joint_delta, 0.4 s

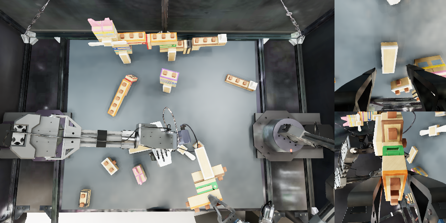R joints 60 14 10 -60 101 -148, -185 -143 232, 73 56 -39, -33 -22 -92, 31. L joints -3 32 -11 -4 88 -16, -43 55 65, -10 30 -95, -96 -27 2, 48. Camera 0 0 850, 11 -2 -99, 0 -100 2

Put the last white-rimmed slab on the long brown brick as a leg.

R503499508499501499469 L492509517508492513501
